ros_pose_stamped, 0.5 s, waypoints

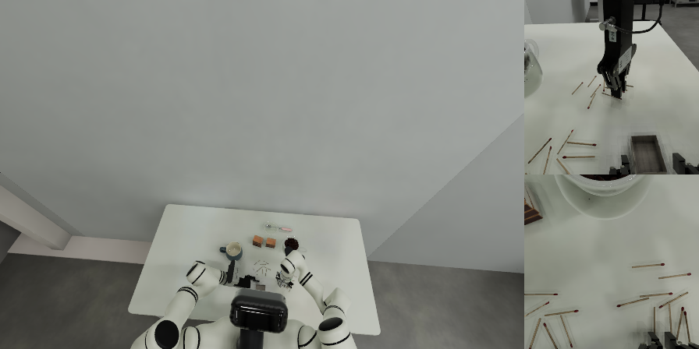R 269 -160 25, 0 0 -100, -55 -84 0, 12. L 254 -19 26, -7 -78 -62, -100 8 0, 51. Camera -43 -13 1319, 62 -3 -79, -1 -100 3
right_pose: {position: {x: 0.2685, y: -0.1600, z: 0.0252}, orientation: {x: 0.959, y: -0.285, z: 0.000, w: 0.002}}
right_gripper: {position: 0.0119}
left_pose: {position: {x: 0.2535, y: -0.0186, z: 0.0262}, orientation: {x: 0.608, y: -0.662, z: 0.297, w: 0.322}}
left_gripper: {position: 0.0507}

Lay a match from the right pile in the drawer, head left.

right_pose: {position: {x: 0.2812, y: -0.1684, z: 0.0101}, orientation: {x: 0.959, y: -0.284, z: 0.000, w: 0.001}}
right_gripper: {position: 0.0114}
left_pose: {position: {x: 0.2535, y: -0.0185, z: 0.0263}, orientation: {x: 0.609, y: -0.662, z: 0.297, w: 0.322}}
left_gripper: {position: 0.0497}
